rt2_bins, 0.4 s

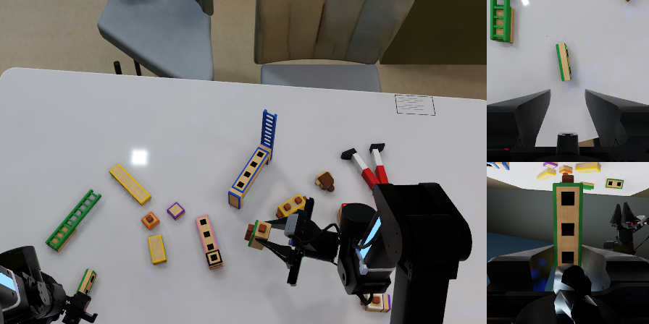R 341 -69 171, 31 94 -16, -95 30 -9, 31. L 250 319 93, 29 -3 -96, -44 -89 -11, 44. Camera 6 -11 1023, 50 -2 -86, -4 -100 1

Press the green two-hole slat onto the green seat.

0 128 128 128 128 128 128 255 128 130 100 98 104 155 123
